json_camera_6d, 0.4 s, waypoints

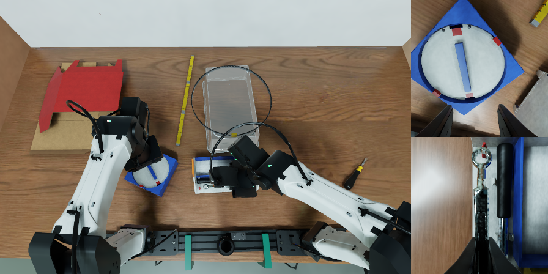R 75 147 737, -39 37 84, -5 -92 38, 10. L -168 72 711, 4 35 93, 91 -39 11, 39. Camera 820, -2 -37 -93
{"right": {"position": [0.075, 0.147, 0.737], "rotation": [-0.918, -0.104, -0.382, -0.054, -0.923, 0.380], "gripper": 0.010}, "left": {"position": [-0.168, 0.072, 0.711], "rotation": [-0.407, -0.848, 0.339, 0.912, -0.394, 0.110], "gripper": 0.039}}

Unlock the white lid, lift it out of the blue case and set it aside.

{"right": {"position": [0.072, 0.149, 0.737], "rotation": [-0.918, -0.104, -0.382, -0.051, -0.926, 0.373], "gripper": 0.000}, "left": {"position": [-0.179, 0.084, 0.729], "rotation": [-0.522, -0.786, 0.332, 0.853, -0.488, 0.187], "gripper": 0.040}}
